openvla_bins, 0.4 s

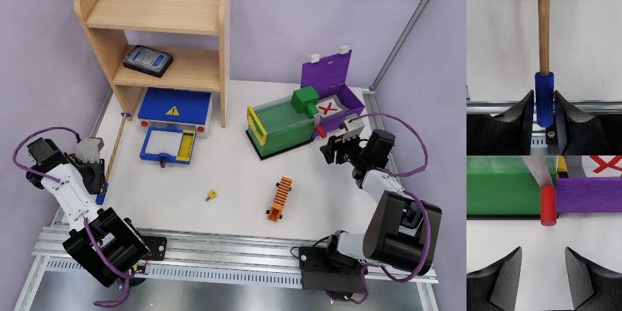R 325 -34 924, -36 -52 78, 92 -33 21, 51. L -402 96 832, 4 6 100, 100 3 -4, 21. Camera 888, 2 -52 -85

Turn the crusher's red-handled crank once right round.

128 128 128 128 128 128 147 127 134 137 128 127 125 0
